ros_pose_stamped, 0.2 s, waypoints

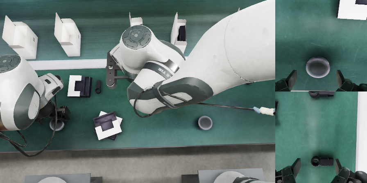R 393 9 49, 0 2 -100, 100 -5 0, 72. L 262 313 40, -24 0 -97, 0 -100 0, 81. Camera 120 11 852, 29 -1 -96, -3 -100 0
right_pose: {position: {x: 0.3932, y: 0.0094, z: 0.0490}, orientation: {x: -0.723, y: -0.691, z: -0.007, w: 0.006}}
right_gripper: {position: 0.0723}
left_pose: {position: {x: 0.2615, y: 0.3132, z: 0.0403}, orientation: {x: -0.993, y: 0.001, z: 0.119, w: 0.000}}
left_gripper: {position: 0.0814}

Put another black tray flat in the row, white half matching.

right_pose: {position: {x: 0.3367, y: 0.0394, z: 0.0686}, orientation: {x: -0.680, y: -0.733, z: 0.000, w: 0.000}}
right_gripper: {position: 0.0419}
left_pose: {position: {x: 0.2615, y: 0.3132, z: 0.0401}, orientation: {x: -0.993, y: 0.001, z: 0.120, w: 0.000}}
left_gripper: {position: 0.0820}
